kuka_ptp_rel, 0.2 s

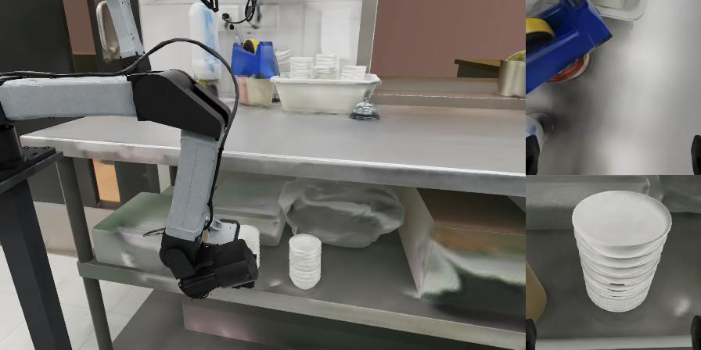R joints -3 177 74 36 -64 -67, 348 -181 95, 22 88 -41, 97 -23 2, 98. L joints -16 79 98 -85 -7 -14, 275 251 651, 43 0 -90, -1 -100 0, 98. Camera 422 -825 557, 0 93 -37, 100 0 0

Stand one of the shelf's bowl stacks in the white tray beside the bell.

R: PTP_REL {A1 -0.10, A2 -0.17, A3 0.19, A4 -0.93, A5 -0.03, A6 -0.58}
